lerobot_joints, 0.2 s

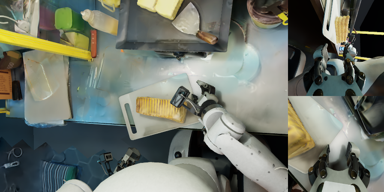R joints -89 -64 50 -124 -87 -8 56, 319 -9 18, 53 47 -70, 79 -58 21, 55. L joints 156 -99 -117 -107 -25 -45 -64, 62 260 46, 88 -43 -21, 19 -9 98, 45. Camera 304 -200 865, -1 44 -90, -1 -90 -44
{"right_j1.pos": -89.2, "right_j2.pos": -64.3, "right_j3.pos": 50.3, "right_j4.pos": -124.2, "right_j5.pos": -87.3, "right_j6.pos": -7.7, "right_j7.pos": 56.4, "right_grip.pos": 45, "left_j1.pos": 155.6, "left_j2.pos": -99.2, "left_j3.pos": -117.2, "left_j4.pos": -106.8, "left_j5.pos": -24.8, "left_j6.pos": -45.5, "left_j7.pos": -64.1, "left_grip.pos": 37}

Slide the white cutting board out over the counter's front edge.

{"right_j1.pos": -88.6, "right_j2.pos": -65.2, "right_j3.pos": 49.4, "right_j4.pos": -123.5, "right_j5.pos": -87.9, "right_j6.pos": -7.7, "right_j7.pos": 56.6, "right_grip.pos": 47, "left_j1.pos": 155.6, "left_j2.pos": -99.2, "left_j3.pos": -117.2, "left_j4.pos": -106.8, "left_j5.pos": -24.8, "left_j6.pos": -45.5, "left_j7.pos": -64.1, "left_grip.pos": 37}
